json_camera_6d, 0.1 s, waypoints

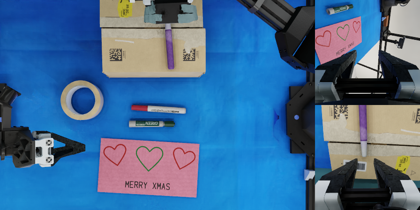R 20 -209 674, 1 30 95, -100 5 -1, 30. L -169 84 640, 87 0 50, 50 -2 -87, 39. Camera 851, 2 -3 -100
{"right": {"position": [0.020, -0.209, 0.674], "rotation": [0.049, 0.952, -0.304, -0.999, 0.049, -0.008], "gripper": 0.030}, "left": {"position": [-0.169, 0.084, 0.640], "rotation": [-0.007, -1.000, 0.014, 0.501, -0.015, -0.865], "gripper": 0.039}}

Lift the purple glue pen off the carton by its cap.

{"right": {"position": [0.022, -0.207, 0.671], "rotation": [0.056, 0.951, -0.305, -0.998, 0.054, -0.017], "gripper": 0.032}, "left": {"position": [-0.169, 0.083, 0.640], "rotation": [-0.012, -1.000, 0.017, 0.497, -0.021, -0.868], "gripper": 0.040}}
